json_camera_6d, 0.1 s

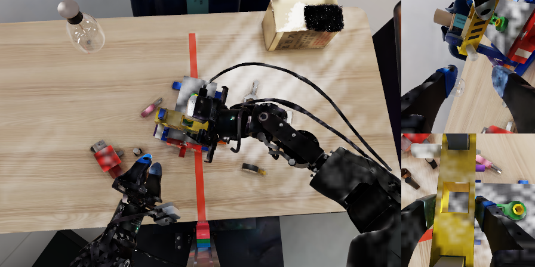R -29 -23 642, -75 -3 66, 23 -95 23, 34. L -102 60 603, 33 -86 38, 28 48 83, 39. Camera 750, 1 -22 -98
{"right": {"position": [-0.029, -0.023, 0.642], "rotation": [-0.622, -0.324, -0.713, 0.234, -0.946, 0.225], "gripper": 0.034}, "left": {"position": [-0.102, 0.060, 0.603], "rotation": [0.901, 0.167, -0.401, 0.281, 0.478, 0.832], "gripper": 0.039}}

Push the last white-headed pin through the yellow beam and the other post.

{"right": {"position": [-0.029, -0.023, 0.642], "rotation": [-0.622, -0.324, -0.713, 0.234, -0.946, 0.225], "gripper": 0.000}, "left": {"position": [-0.097, 0.046, 0.612], "rotation": [0.902, 0.304, -0.307, 0.171, 0.401, 0.900], "gripper": 0.039}}
